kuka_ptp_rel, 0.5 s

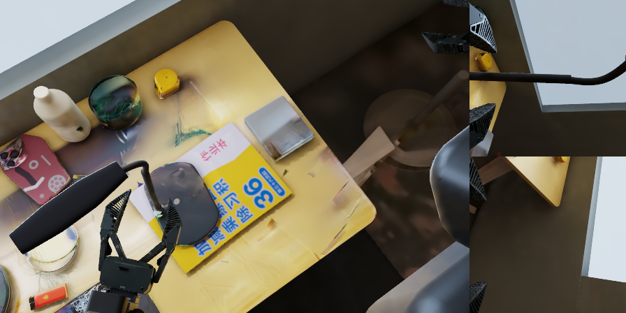R joints 14 -7 -41 -111 13 27 68, 380 -441 163, 76 31 -57, 37 -93 -1, 95. L joints 27 24 9 -94 22 -26 -49, 368 220 203, 70 -71 -3, -71 -70 -7, 67. Camera 137 202 954, 26 -18 -95, -56 -83 0

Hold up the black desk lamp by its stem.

L: PTP_REL {A1 -1.28, A2 -0.57, A3 -0.85, A4 0.61, A5 -0.60, A6 -0.20, A7 0.33}
L: GRIP(47.4)
